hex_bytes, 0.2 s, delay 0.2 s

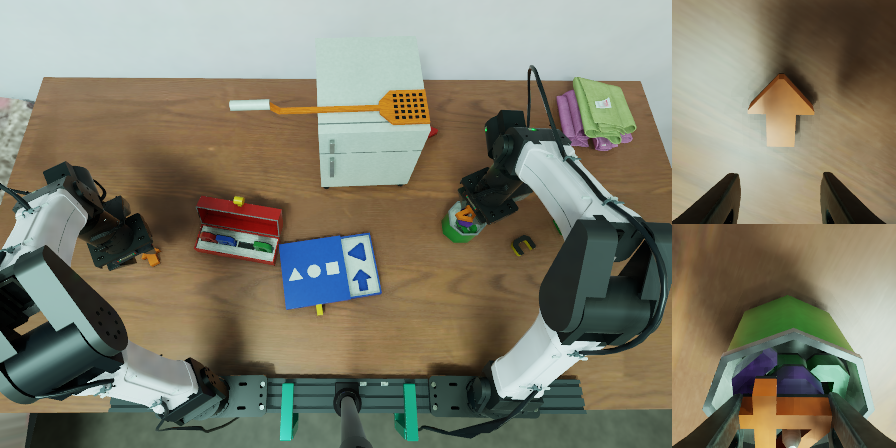R 298 718 289, 0 100 -3, 43 -3 -90, 37. L -387 730 201, 1 100 -2, 87 0 50, 39. Camera 794, 1 94 34, 100 -1 0

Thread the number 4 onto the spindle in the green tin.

7FF8027F8800800800A7E800800800800800800902
